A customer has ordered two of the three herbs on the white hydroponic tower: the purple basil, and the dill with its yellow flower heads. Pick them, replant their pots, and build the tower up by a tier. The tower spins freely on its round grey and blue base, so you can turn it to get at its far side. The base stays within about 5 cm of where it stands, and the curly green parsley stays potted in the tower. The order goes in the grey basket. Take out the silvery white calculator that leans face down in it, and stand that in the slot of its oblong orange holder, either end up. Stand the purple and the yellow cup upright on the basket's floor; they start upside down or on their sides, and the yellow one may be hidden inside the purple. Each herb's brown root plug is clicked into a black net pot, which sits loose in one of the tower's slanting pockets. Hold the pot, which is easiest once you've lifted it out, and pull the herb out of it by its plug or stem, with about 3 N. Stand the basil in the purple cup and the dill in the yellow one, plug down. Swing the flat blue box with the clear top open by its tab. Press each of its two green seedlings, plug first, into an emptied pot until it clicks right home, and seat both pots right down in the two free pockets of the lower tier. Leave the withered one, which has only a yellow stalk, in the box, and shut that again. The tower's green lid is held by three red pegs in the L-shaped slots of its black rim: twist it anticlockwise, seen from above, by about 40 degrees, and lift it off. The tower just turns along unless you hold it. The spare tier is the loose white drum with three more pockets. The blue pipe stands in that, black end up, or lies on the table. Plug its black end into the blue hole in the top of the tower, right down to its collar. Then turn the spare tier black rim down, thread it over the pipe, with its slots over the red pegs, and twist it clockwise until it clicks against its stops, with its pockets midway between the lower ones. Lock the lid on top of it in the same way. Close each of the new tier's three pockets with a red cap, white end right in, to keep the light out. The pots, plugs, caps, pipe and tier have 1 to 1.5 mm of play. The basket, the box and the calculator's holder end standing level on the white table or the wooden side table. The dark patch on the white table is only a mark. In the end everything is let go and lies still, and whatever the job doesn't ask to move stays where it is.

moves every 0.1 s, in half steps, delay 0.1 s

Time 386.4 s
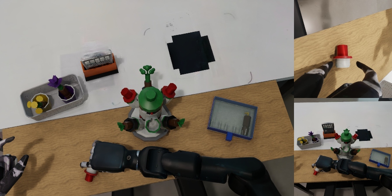C569 R458744290448585494415448510029e563716280 L422696294579480558439480576045e405712187

R500504498500500500473 L500504500
R500504500500500500475 L500504498
R502504500500500500475 L502504498
R502504498500500498475 L502504498
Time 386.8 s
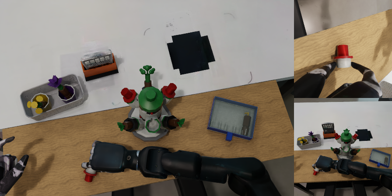C569 R458744290447585494415448510029e563716281 L422696294579480558439480576045e405712187

R502482498 L500504500
R500460500 L500504500
R500432500 L502504498
R501414506 L502504498
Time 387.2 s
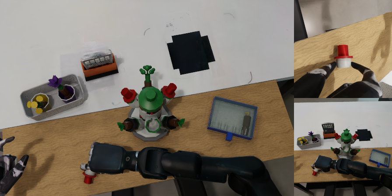C569 R458738288448585493415449510029e563714282 L422696294579480558439480576045e405712187

R501442504 L500504500
R499474504 L500504500
L502504498
R504504503 L502504498
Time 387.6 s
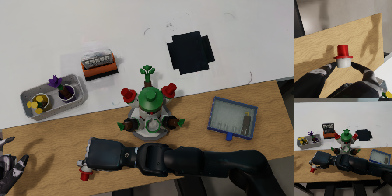C569 R457730289447585494415448509029e563711284 L422696294579480558439480576045e405712187

R504504501 L500504500
R504504501 L500506500
R502502500 L500504500
L502504498
L502504498
L500504498
L500504500
L500504500
L502504498
R512476488494500501490 L512492500504502511496
R520452473487500504490 L522482503511504522500
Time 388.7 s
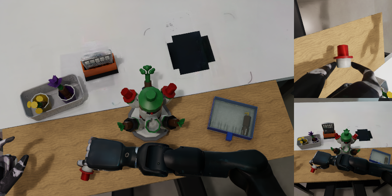C569 R459728287448585492415449511029e564711285 L423696294580483558440475576045e405712187

R522440471487500506490 L523478505513504522500
R527438484483500504490 L527472506515506522500
R529434492481500505490 L529472506515506524500
R528436502483500506490e516500500 L527476506513506522500e509518520
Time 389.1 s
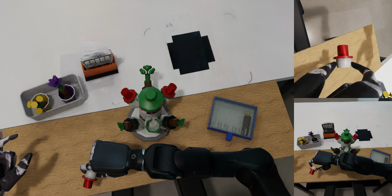C569 R464716283445581481416448518029e567710286 L427692295583491554447459574045e405713190

R528438514481500505490e514498502 L527476506515508522500e513522522
R528436518477500507490 L525476506517506521500
R527444520479500505490 L523476505515504518500
R528444530481500505490 L523478505515504520500
